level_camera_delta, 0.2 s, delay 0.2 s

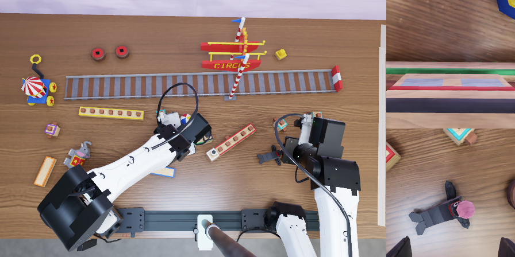R 302 744 166, 6 91 41, 99 1 -16, 48. L -37 835 186, -6 97 23, 96 0 26, 63. Camera 912, 2 96 28, 100 -2 0

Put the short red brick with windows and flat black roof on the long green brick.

R500500500500500500499 L499504499500500500459
